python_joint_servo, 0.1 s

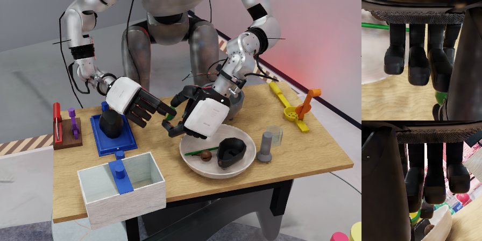R joints -10 -46 12 18 -48 -45 -68, 162 -83 264, 29 84 -45, 84 0 54, 49, tips 6 82 206, -10 181 199, -14 78 131, -32 79 122, -51 87 115. L joints -78 30 -37 -6 4 48 -47, 161 -78 258, -76 -63 -15, -58 57 58, 36, tips -55 -86 193, -71 -173 185, -50 -79 119, -66 -78 108, -83 -83 96. Camera 949 -281 874, -76 22 -62, 28 96 0
right.servo_j([-0.171, -0.801, 0.218, 0.315, -0.837, -0.790, -1.186])
right.gripper.move(0.049)
right.move_thumb(0.006, 0.082, 0.206)
right.move_index(-0.010, 0.181, 0.199)
right.move_middle(-0.014, 0.078, 0.131)
right.move_ring(-0.032, 0.079, 0.122)
right.move_little(-0.051, 0.087, 0.115)
left.servo_j([-1.356, 0.524, -0.652, -0.098, 0.076, 0.845, -0.823])
left.gripper.move(0.036)
left.move_thumb(-0.055, -0.086, 0.193)
left.move_index(-0.071, -0.173, 0.185)
left.move_middle(-0.050, -0.079, 0.119)
left.move_ring(-0.066, -0.078, 0.108)
left.move_little(-0.083, -0.083, 0.096)

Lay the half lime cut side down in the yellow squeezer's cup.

right.servo_j([-0.163, -0.815, 0.212, 0.320, -0.834, -0.805, -1.200])
right.gripper.move(0.066)
right.move_thumb(0.006, 0.080, 0.206)
right.move_index(-0.010, 0.183, 0.199)
left.gripper.move(0.031)
left.move_thumb(-0.054, -0.086, 0.193)
